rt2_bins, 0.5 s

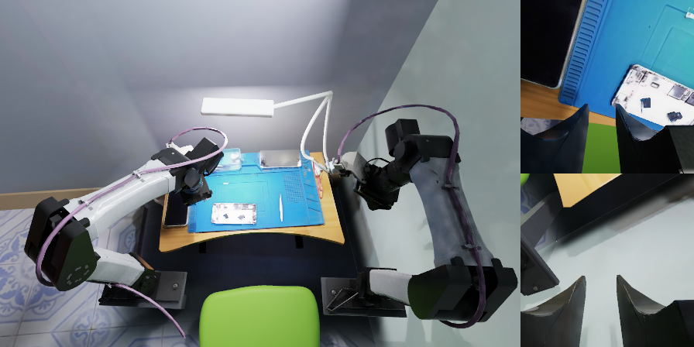R 204 -303 183, 8 24 -97, 93 -38 -1, 27. L 232 177 98, 32 16 -93, 43 -90 0, 24. Camera -106 -11 845, 50 1 -87, 4 -100 1

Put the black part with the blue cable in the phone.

0 128 128 128 128 128 128 172 125 172 136 123 146 90 183
